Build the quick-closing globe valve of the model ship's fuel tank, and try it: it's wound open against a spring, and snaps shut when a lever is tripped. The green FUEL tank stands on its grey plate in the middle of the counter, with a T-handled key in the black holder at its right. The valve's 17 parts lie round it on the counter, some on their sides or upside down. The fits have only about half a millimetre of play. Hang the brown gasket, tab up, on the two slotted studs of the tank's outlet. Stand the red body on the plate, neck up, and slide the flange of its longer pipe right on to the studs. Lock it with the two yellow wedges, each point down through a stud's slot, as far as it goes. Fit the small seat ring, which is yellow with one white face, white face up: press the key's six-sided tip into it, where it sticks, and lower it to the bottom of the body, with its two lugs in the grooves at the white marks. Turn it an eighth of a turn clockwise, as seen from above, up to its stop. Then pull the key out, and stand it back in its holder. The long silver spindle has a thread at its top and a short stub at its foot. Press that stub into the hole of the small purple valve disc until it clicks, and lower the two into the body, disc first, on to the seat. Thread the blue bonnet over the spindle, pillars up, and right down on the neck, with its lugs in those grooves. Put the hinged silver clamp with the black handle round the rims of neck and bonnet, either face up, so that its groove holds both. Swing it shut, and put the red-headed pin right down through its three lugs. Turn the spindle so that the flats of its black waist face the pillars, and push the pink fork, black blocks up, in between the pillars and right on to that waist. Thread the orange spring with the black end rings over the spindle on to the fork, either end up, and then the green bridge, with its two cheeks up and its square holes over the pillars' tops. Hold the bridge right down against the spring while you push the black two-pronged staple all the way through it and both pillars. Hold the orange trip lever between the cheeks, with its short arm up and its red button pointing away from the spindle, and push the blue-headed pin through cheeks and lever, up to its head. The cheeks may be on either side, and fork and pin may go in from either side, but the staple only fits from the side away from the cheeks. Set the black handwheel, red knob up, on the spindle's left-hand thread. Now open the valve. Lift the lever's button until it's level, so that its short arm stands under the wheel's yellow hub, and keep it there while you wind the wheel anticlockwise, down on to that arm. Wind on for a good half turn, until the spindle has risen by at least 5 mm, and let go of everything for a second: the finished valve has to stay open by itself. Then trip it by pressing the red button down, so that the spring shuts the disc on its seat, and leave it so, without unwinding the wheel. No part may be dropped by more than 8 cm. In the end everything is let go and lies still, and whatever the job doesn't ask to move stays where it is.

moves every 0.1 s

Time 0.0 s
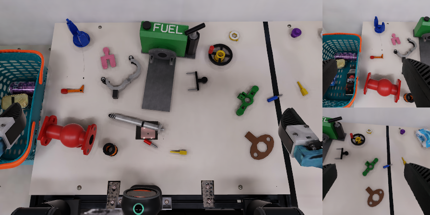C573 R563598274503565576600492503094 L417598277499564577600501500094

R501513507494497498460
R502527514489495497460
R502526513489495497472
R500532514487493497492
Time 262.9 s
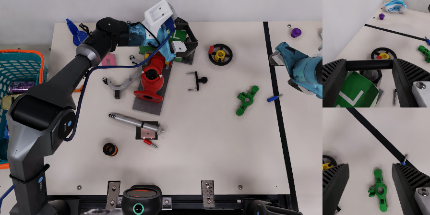C573 R580648318508590542568526432059 L516647347587541526531495405064

R525505530500505487500 L480478495494499498490
R528507535500506486500 L480476495494499497490
R522503527501505489500 L481476496494498497490
R521504528501505489500 L481474496493497496490
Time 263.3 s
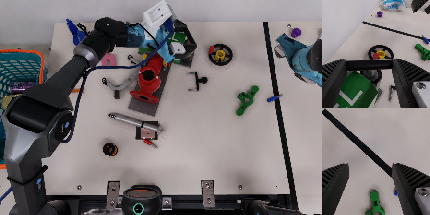C573 R588652326522589539566516427059 L515647345587543525531492405064

R523505531502505487500 L481472495492497496490
R526508536502506485500 L481471495492497496490
R519504528502504489500 L482471496493497495490
R518504529503504488500 L482469495492496495490
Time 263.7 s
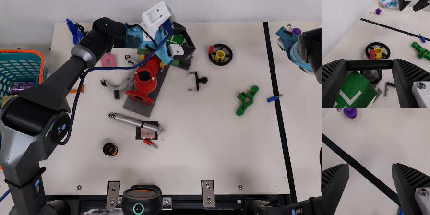C573 R595657335536586537563507423059 L514647343586545523531490406064

R519505533504504487500 L482466495491495494490
R522507538505506485500 L482464493489495494490
R516504528504504489500 L484465496490495493490
R514503529505503488500 L484462494488494492490
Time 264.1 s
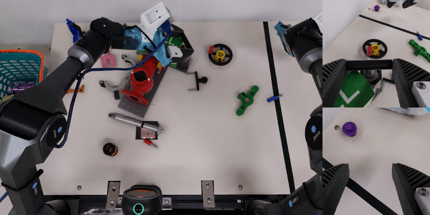C573 R601662344548580536559501419059 L513647341585548522532487406064

R513504534506502487500 L484459491486493492490
R514506541508503485500 L484457488484492492490
R510503530506501488500 L486459490486493491490
R507503530507501488500 L487457482482492491490
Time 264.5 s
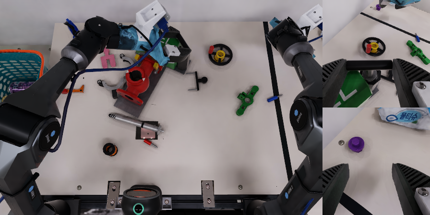C573 R605667354559571539557498418059 L510645339584550523537481409064

R505503536509500487500 L487454474479491491490
R504501535510500489500 L488454473479491491490
R501498523507499492500 L489455466478492493490
R500493512504499496500 L492472458478495496490
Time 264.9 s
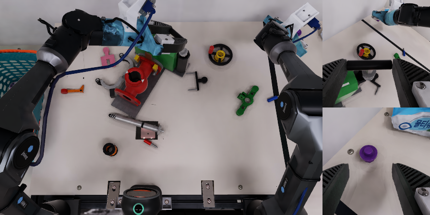C573 R606671362564563544557498418059 L505629334585547525546459421064

R498489508503499497500 L491487454476494500490
R499489506503499498500 L489492455476493501490
R499490505502499498500 L488494457476492502490
R499491505 L488496459477491502490
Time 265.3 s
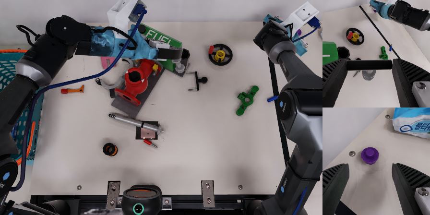C573 R606670363565562545558498418059 L500625322583552522553441439064

R499492504 L487500462477491502490
R499494503 L488504464478490503490
R500496501 L488508467478490503490
R500497500 L488510469478490503490
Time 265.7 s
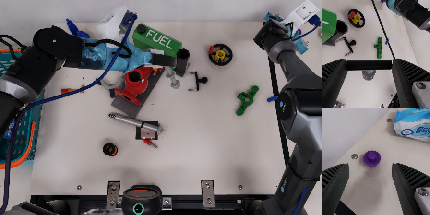C573 R606669364565561546558498419059 L496625312579558520561430463064

L488513472478489504490
L487514474479489504490
L487516476479488505490
L488518478479488505490
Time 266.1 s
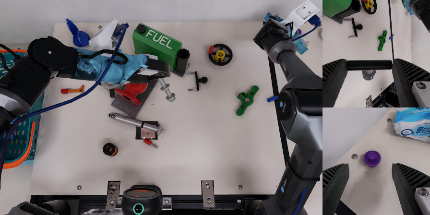C573 R606669364565561546558498419059 L492629306574565517567426490064

L488519480480488505490
L488521481480488506490
L488522482480488506490
L488522483480487506490
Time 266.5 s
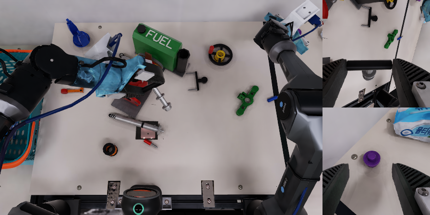C573 R606668363565560545558498419059 L488635302569571514569430517064

L488523485481487507490
L489524486481487507490
L488525487481486508490
L488527488481486508490
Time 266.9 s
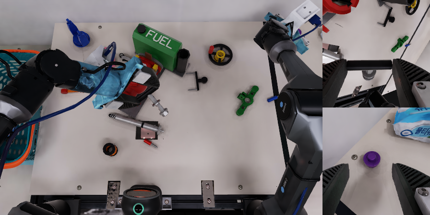C573 R606668363565560546558499419059 L484640299562577511568439541064

L488529488481486508490
L488531488481486509490
L487531488481485509490
L486530488481485510490
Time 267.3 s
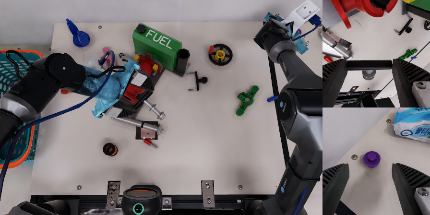C573 R606668363565560546558499419059 L481648297555583507562453563064

L485530488482485510490
L485529488482485511490
L484529487483484511490
L484528487484484511490
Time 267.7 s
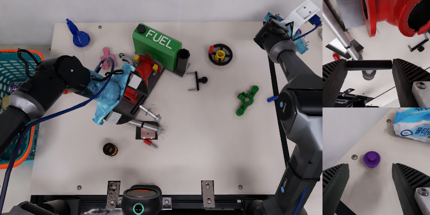C573 R606668363565560546558499419059 L477655295547588502551471581064

L488521489488489509490
L488519490489490508490
L488518490490491508490
L488518489490491508490
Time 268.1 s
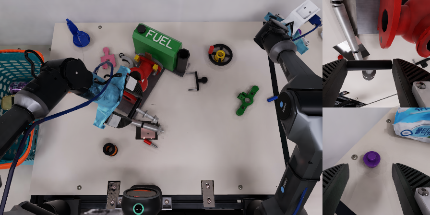C573 R606668363565560546558499419059 L474658295542591500542481589064

L491516490492494507490
L491514490493495507490
L492513490493496506490
L491514490493495507490
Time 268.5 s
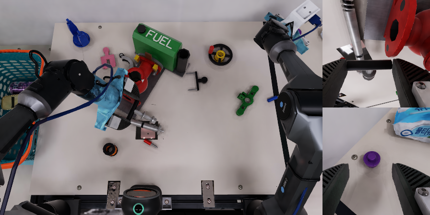C573 R606668363565560546558499419059 L472661294537593498534488593064

L490515490492495507490
L490515489492495507490
L490513490493496506490
L490513490494498506490
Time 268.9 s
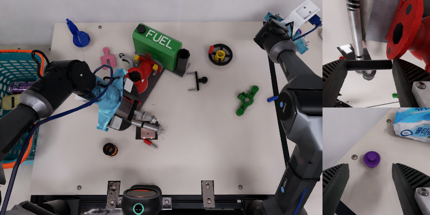C573 R606668363565560546558499419059 L472662294536593498528491596064

L490513490494500506490
L490514490495500506490
L490514490495501506490
L489514490495501506490
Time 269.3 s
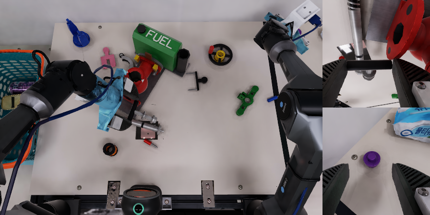C573 R606668363565560546558499419059 L473662294536593498528491596064

L490513490495501505490
L491512490495501504490
L492512490495501504490
L492512490495501504490
L492512490495501504490
L492512490495501504490
L492512490495501504490
L492512490495501504490
L492512490495501504490
L492512490495501504490
L492512490495501504490
L496505495495501504490
L500498500495501504490
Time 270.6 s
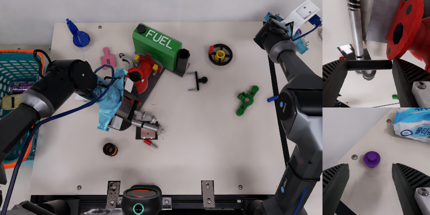C573 R606668363565560546558499419059 L472661294534594497528493596064

L499490498495501504490
L498483497497500503490
L499476496
L502469496
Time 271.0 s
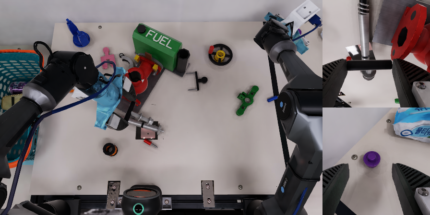C573 R606668363565560546558499419059 L470659292529595491528500596064

L505466498505500497490
L505473500505500497490
L505482501504501497490
L505488501503501498490
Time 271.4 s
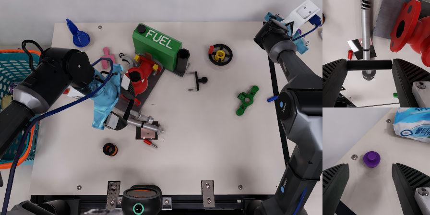C573 R606668363565560546558499419059 L470654292530595494527498596064

L505489501503502498490
L505489501503502498490
L505489501503502498490
L504491501502501498490
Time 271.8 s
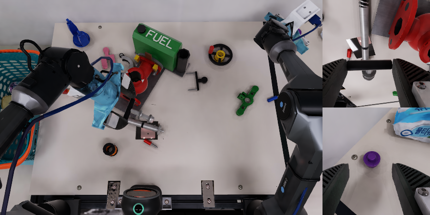C573 R606668363565560546558499419059 L471652292531595495527496596064

L502494500
L501497499
L501499498
L501499498
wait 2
L499492502506505502490
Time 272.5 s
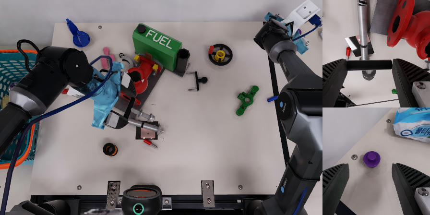C573 R606668363565560546558499419059 L472651292531595496527495596064

L497485505512510504490
L495479509517514506490
L493477512520515507490
L493475514522514507490
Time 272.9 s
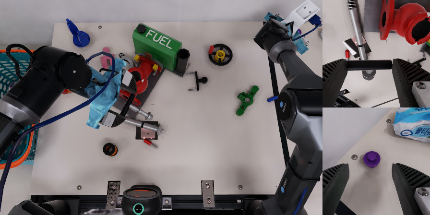C573 R606668363565560546558499419059 L471644293527596507542482589064

L494473516522514507490
L495470518523513507490
L496468520524513507490
L497467522525513507490
